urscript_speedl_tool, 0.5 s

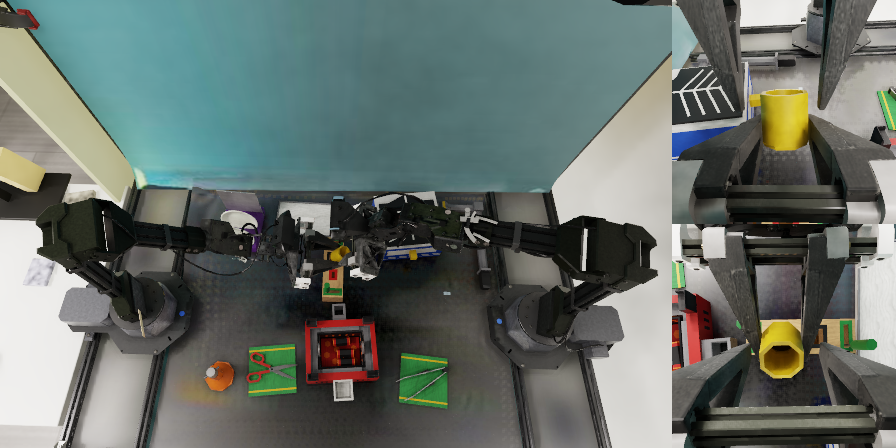R 21 819 337, -55 83 2, 3 -1 100, 49. L 11 843 335, 98 18 -3, -3 1 -100, 29. Camera 1034, 1 90 44, 100 -1 0

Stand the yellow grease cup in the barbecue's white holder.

speedl(in_tool([0.001, -0.001, 0.001, -0.01, 0.01, 0.00]), a=5) # right
rq_move(255) # right
speedl(in_tool([-0.001, 0.000, 0.000, 0.00, 0.00, 0.00]), a=5) # left
rq_move(255) # left
